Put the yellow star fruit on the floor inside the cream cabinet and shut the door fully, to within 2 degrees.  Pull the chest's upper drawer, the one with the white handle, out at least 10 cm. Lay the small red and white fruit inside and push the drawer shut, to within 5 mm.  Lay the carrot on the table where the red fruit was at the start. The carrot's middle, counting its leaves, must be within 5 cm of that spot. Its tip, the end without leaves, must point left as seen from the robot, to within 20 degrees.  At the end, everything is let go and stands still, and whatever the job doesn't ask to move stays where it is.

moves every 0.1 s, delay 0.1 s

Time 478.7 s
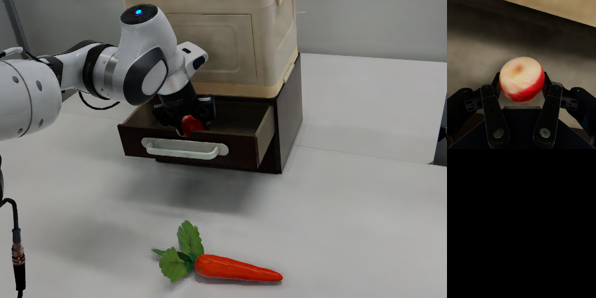C534 R465652501513593535599490488066e395584374

R505502500500502499506
R503502500
hold
hold
hold
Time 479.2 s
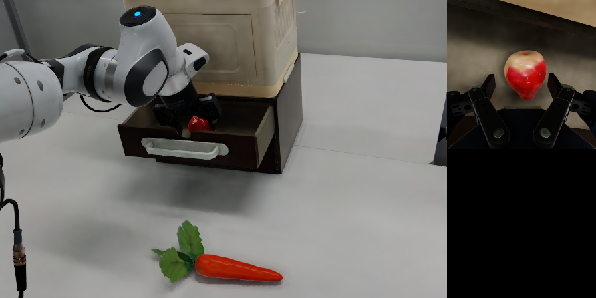C534 R466653501516593534598489486079e396584375

hold
hold
hold
hold
hold
hold
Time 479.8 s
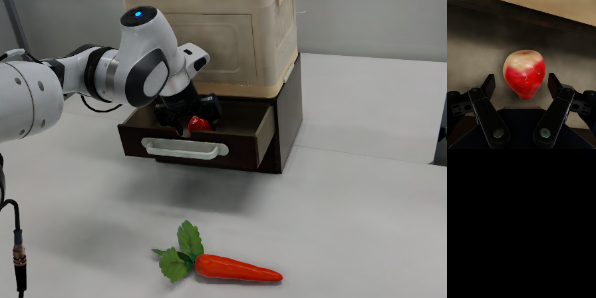C534 R466653500516593534598489486079e396584374

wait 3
R499490497
R498482495
R496464489
R493449482
R489450469501503502460
